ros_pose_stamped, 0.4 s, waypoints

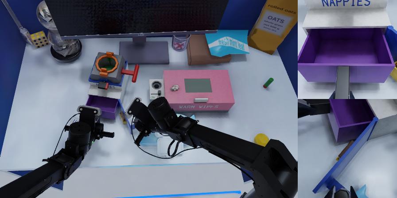R 322 29 80, 40 60 -70, 83 -56 0, 17. L 339 176 63, 81 -18 -56, -22 -98 0, 14. Camera 7 20 851, 46 -5 -89, -6 -100 2
right_pose: {position: {x: 0.3221, y: 0.0291, z: 0.0805}, orientation: {x: -0.813, y: -0.434, z: -0.342, w: 0.185}}
right_gripper: {position: 0.0167}
left_pose: {position: {x: 0.3393, y: 0.1757, z: 0.0628}, orientation: {x: 0.877, y: -0.099, z: 0.468, w: 0.051}}
left_gripper: {position: 0.0139}

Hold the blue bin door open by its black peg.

right_pose: {position: {x: 0.3221, y: 0.0288, z: 0.0805}, orientation: {x: -0.813, y: -0.435, z: -0.340, w: 0.183}}
right_gripper: {position: 0.0023}
left_pose: {position: {x: 0.3857, y: 0.1643, z: 0.0510}, orientation: {x: 0.848, y: -0.097, z: 0.517, w: 0.058}}
left_gripper: {position: 0.0000}
